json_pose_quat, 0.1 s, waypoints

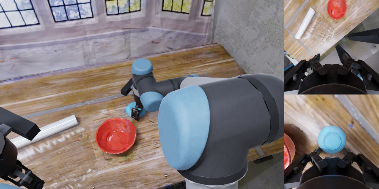R 633 -127 6, 0 0 -100, 67 -74 0, 85. L 328 248 317, 1 1 -100, -67 -75 -1, 85. Camera 110 30 793, 61 -18 -77, -29 -96 0
{"right": {"position": [0.633, -0.127, 0.006], "rotation": [0.001, 0.934, 0.358, -0.001], "gripper": 0.085}, "left": {"position": [0.328, 0.248, 0.317], "rotation": [0.004, -0.935, 0.356, -0.003], "gripper": 0.085}}

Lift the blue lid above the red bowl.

{"right": {"position": [0.633, -0.125, 0.008], "rotation": [0.001, 0.933, 0.359, 0.000], "gripper": 0.079}}
